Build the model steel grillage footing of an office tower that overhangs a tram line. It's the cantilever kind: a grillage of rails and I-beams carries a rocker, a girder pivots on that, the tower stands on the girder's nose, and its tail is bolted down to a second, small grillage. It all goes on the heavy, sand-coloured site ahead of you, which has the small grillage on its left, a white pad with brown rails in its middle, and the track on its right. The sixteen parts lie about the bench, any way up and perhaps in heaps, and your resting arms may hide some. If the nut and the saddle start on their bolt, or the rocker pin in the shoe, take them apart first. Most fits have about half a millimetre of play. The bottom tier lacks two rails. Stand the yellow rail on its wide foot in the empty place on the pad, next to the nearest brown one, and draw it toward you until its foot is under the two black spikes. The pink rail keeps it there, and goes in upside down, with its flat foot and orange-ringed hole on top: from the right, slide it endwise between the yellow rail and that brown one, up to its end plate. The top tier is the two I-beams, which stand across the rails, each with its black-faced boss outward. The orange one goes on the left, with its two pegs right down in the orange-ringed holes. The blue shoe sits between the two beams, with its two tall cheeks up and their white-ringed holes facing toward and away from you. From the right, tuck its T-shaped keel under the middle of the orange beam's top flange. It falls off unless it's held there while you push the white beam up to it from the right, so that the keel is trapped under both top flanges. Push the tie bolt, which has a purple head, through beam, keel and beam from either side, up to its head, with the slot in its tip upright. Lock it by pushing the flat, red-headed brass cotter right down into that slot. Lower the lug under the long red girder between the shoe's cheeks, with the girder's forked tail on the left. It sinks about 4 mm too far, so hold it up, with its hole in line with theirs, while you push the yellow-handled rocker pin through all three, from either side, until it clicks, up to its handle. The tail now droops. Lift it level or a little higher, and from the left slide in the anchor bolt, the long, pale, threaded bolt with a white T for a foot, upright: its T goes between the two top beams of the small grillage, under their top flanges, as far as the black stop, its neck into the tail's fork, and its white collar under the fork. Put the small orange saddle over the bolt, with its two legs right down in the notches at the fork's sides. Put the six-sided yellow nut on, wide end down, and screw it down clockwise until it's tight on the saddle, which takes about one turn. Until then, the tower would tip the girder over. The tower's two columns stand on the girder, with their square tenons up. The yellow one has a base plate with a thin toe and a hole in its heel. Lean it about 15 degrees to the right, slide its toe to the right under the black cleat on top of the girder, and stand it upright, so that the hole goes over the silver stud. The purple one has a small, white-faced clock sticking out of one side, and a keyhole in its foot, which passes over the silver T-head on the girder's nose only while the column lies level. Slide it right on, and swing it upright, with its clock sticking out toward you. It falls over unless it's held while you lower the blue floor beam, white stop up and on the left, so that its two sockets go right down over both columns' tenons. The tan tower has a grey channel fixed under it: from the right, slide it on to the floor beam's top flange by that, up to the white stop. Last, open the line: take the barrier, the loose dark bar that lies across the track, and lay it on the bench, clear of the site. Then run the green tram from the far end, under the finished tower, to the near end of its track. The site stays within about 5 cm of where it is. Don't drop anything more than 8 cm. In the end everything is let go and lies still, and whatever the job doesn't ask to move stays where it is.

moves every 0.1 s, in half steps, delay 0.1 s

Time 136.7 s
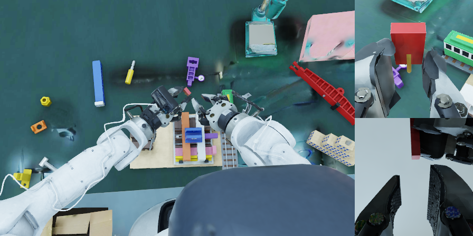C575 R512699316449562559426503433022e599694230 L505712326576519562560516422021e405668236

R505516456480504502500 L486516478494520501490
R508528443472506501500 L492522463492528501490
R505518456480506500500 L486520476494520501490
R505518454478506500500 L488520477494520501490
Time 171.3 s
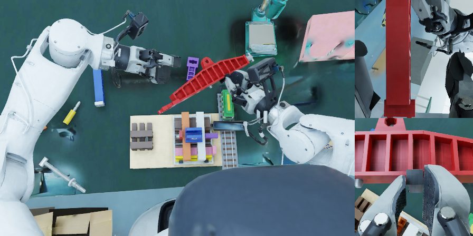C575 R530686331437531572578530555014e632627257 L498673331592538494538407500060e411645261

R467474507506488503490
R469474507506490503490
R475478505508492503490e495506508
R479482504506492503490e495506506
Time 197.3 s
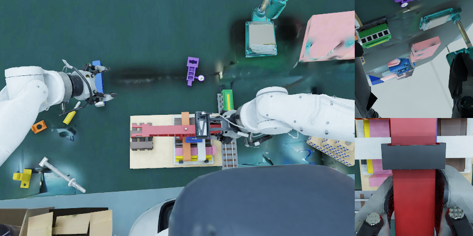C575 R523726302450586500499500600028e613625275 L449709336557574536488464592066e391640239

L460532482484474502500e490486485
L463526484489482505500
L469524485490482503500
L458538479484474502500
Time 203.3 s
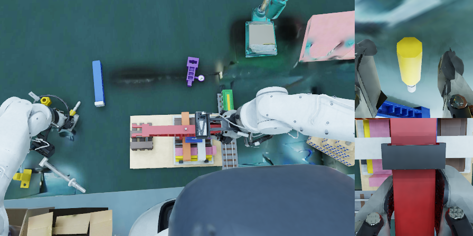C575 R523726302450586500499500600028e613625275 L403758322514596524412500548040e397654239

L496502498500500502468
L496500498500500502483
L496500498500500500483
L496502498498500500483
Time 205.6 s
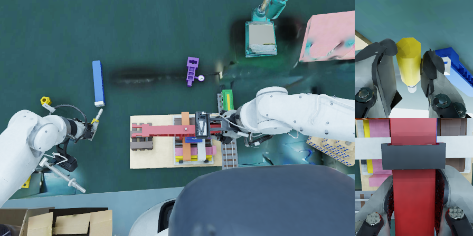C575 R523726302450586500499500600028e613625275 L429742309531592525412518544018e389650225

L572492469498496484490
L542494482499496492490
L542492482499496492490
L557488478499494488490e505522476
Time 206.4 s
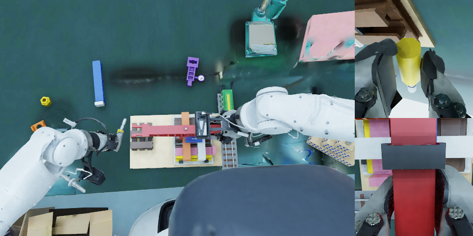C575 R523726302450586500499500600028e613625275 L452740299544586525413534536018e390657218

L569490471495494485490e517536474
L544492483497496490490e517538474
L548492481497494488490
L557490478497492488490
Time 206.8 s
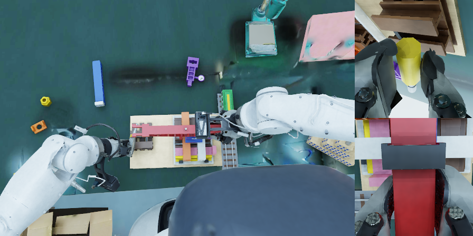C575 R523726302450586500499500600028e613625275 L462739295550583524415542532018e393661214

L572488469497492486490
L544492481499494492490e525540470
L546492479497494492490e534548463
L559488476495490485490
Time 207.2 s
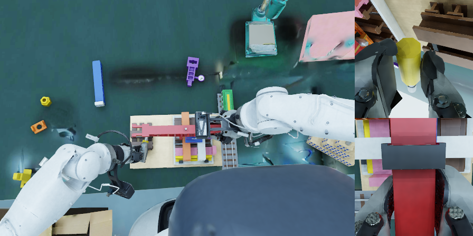C575 R523726302450586500499500600028e613625275 L474737290555580526417549525018e397668210

L570488469494492483490
L542492482497494492490e531534473
L544492483497494492490e540540466
L559490478493488487490
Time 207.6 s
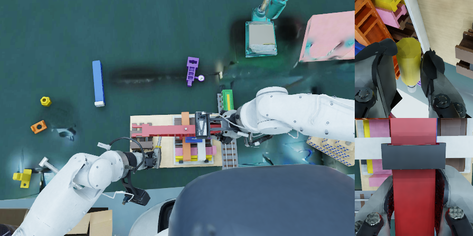C575 R523726302450586500499500600028e613625275 L485736285559576526419556519018e403674205

L570488469494488485490
L544492481497494492490
L544492479497494492490e541530470
L552490479495492489490e554534463
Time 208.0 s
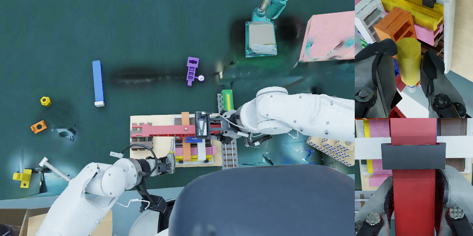C575 R523726302450586500499500600028e613625275 L495735280562573527422562512018e409680200

L559488474493490487490
L544492483495492491490
L525494489496496496490
L520494502498496496490
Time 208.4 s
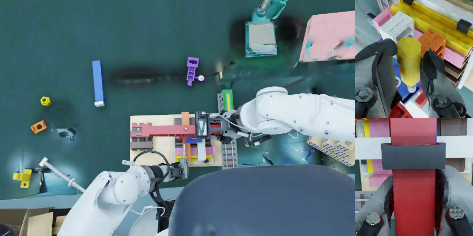C575 R523726302450586500499500600028e613625275 L504734276566570527426567506018e416684195

L523494508498496496490e531516493
L523496508498496496490e533518495
L519496508498496496490
L514498505498496498490
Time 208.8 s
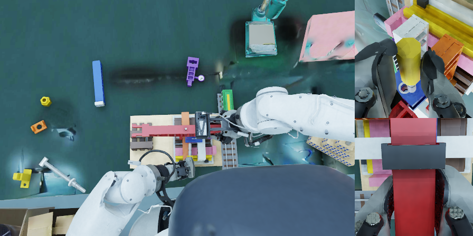C575 R523726302450586500499500600028e613625275 L509733277567569528428569502018e421687195

L512498505
L511498507500498498490
L511496507500496498490
L511496507
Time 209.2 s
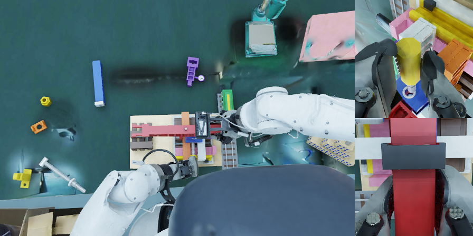C575 R523726302450586500499500600028e613625275 L511733278567568528429570501018e423688195

L508498505
L502498504e510504497
L500498504e508502497
hold
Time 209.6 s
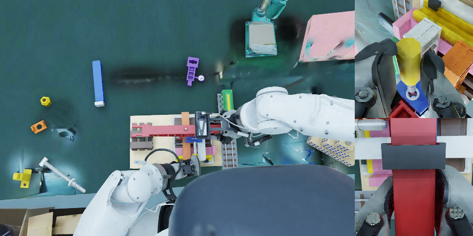C575 R523726302450586500499500600028e613625275 L512732278567568528429570500018e425689195

hold
hold
L500498504500498498490
L499498508
L499500508
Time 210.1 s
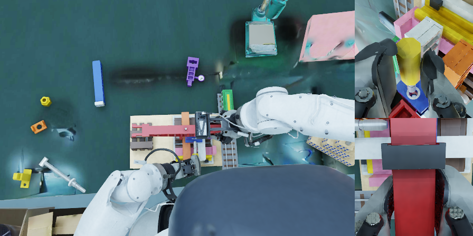C575 R523726302450586500499500600028e613625275 L513732279568568529429571499018e426689195

L499500508
L499500506
hold
L499498508
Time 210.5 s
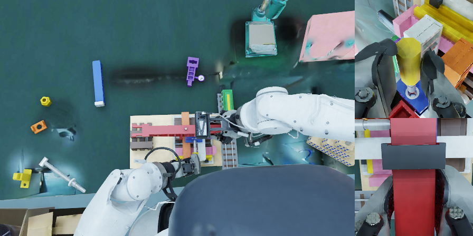C575 R523726302450586500499500600028e613625275 L512732279568568529429571499018e426689196

L499498512
L499498514
L499500514
L499498508
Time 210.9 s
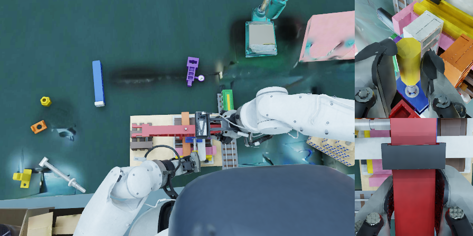C575 R523726302450586500499500600028e613625275 L512732281568568529430571499018e426689197

L500498504
hold
hold
L500498504500500502490
L500500504
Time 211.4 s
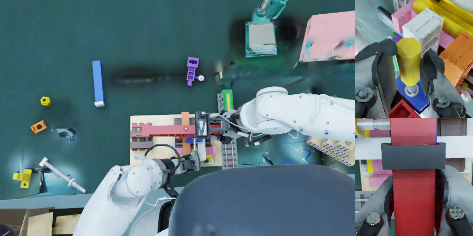C575 R523726302450586500499500600028e613625275 L512732282567568529429571499018e426690198

L501500508
L501500510
L501500512
L501500512
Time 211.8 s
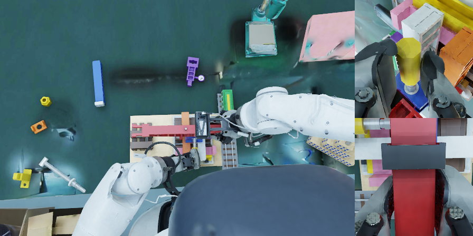C575 R523726302450586500499500600028e613625275 L512732284567568529429570499018e427690199

L501500508
hold
hold
hold
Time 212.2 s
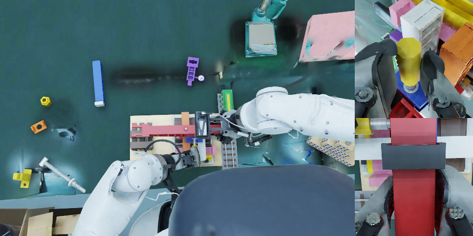C575 R523726302450586500499500600028e613625275 L512732285567568529429570499018e427690201

R500500502502498502490 L499498506
R502500502 L501498510498500502490
L501500514
L501500514
L499500512
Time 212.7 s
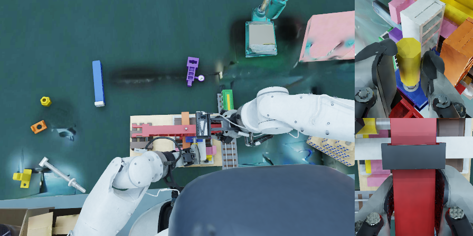C575 R523726303449586500498499600028e613625275 L512732287567569528428570498018e428690203

L499500508
L497498506
L497498506
L497498508
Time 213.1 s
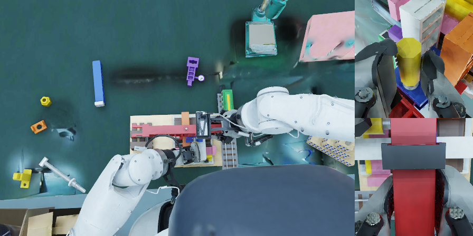C575 R523726303449586500498499600028e613625275 L512732288567569528428570499018e428691204

L497498510
L497498510
L497498510
L497500510
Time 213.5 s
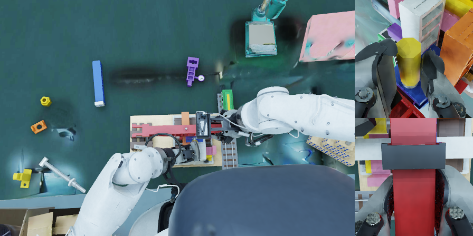C575 R523726303449586500498499600028e613625275 L512732289567569528428570498018e428691205

L497500510
L497498510
L497498510
L497498510
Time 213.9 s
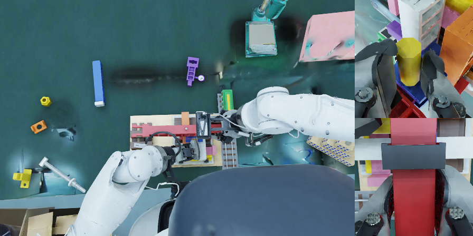C575 R523726303449586500498499600028e613625275 L512732290567569528428570499018e428691205

L497500510
L499498506
L500498504
L498500504e508504497
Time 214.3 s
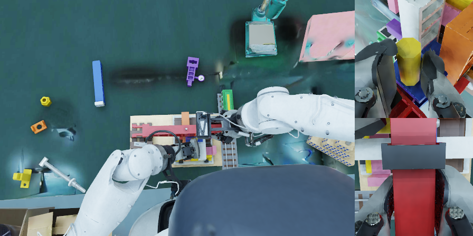C575 R523726302449586500498499600028e613625275 L512732291567569528428570498018e429691206

L495502506e509502495
L498500502
L498500500
hold
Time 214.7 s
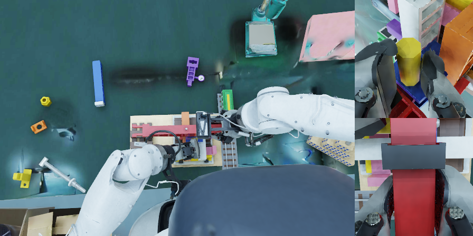C575 R523726303449586500498499600028e613625275 L512732290567569528428570499017e430691205

hold
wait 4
L500500502500500500516
L500500502500500500516
L500500502500500500513
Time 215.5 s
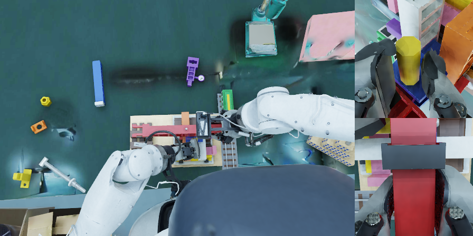C575 R523726303449586500498499600028e613625275 L512732291567569528428570499025e430691205

hold
hold
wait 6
L487484493
L471470487
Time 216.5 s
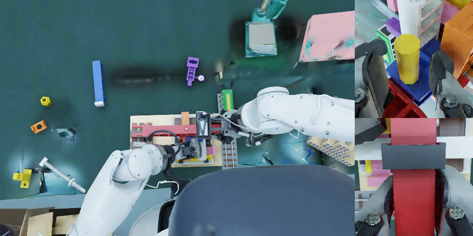C575 R523726303449586500498499600028e613625275 L512732291567569528428570499032e429691205

L449470485500496504500
L438474481497492506500
L445480484497494506500
L443496486495490510534
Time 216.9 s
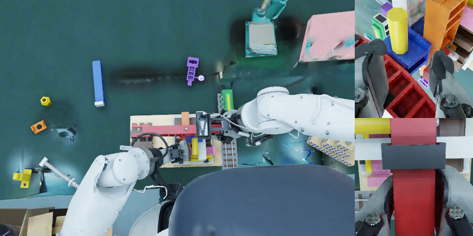C575 R523726303449586500498499600028e613625275 L502726288564571529427568495032e423688201

L433506485493482511534e490490465
L427510484491480513521e490490461
L455506489493488507505
L455508491495490510500
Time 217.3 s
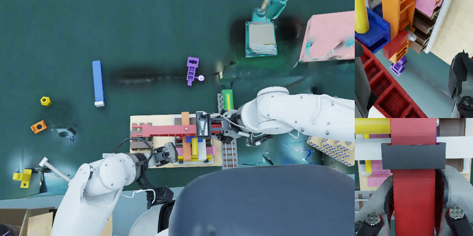C575 R523726303449586500498499600028e613625275 L489727285555577532423562483065e420686195

L439512488493484513500
L427514486492482515500
L453510489495490510500
L453510489493488509500e504498478
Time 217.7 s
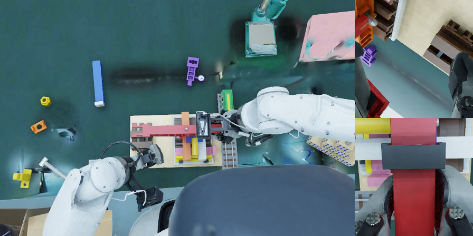C575 R523726303449586500498499600028e613625275 L477730283544583533420554472066e417683191

L437512487493484511500e507496475
L431512487493482511500
L451510489493488509500
L451510489493488509500
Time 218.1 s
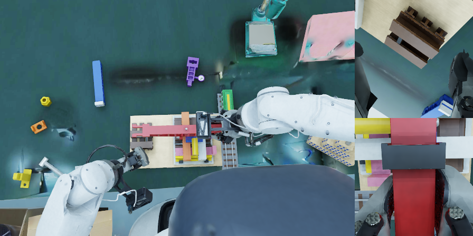C575 R523726303449586500498499600028e613625275 L466732281535588533420546461066e417682187

L437512487493484513500e504496482
L427514486492482515500e504496480
L457506491495488508500
L453508491495488510500
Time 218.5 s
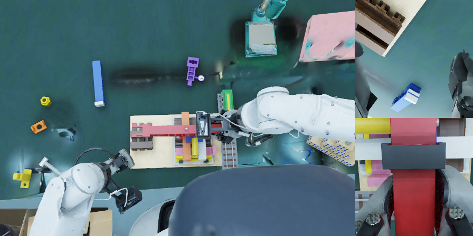C575 R523726303449586500498499600028e613625275 L453734279524592531422537450066e416681184

L437512487491484513500
L427516484490482515500
L451510491495488510500e507502491
L451512489493488509500e511504491
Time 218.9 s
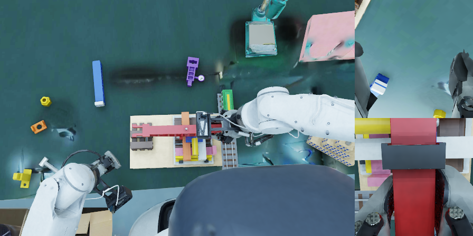C575 R523726303449586500498499600028e613625275 L442736277513595529424528441066e414679184

L439514486491484511500
L427514486491482513500
L451510489495488510500
L451510489495488510500
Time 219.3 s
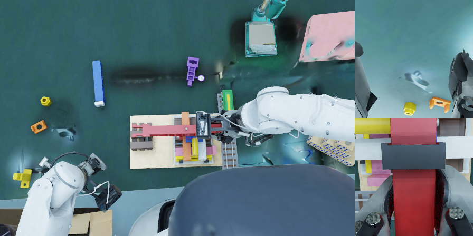C575 R523726303449586500498499600028e613625275 L431739275503597524429520432066e414679183

L435514485493484513500
L429514486490482515500e510508503
L453510489493486509500
L464506496495490506500
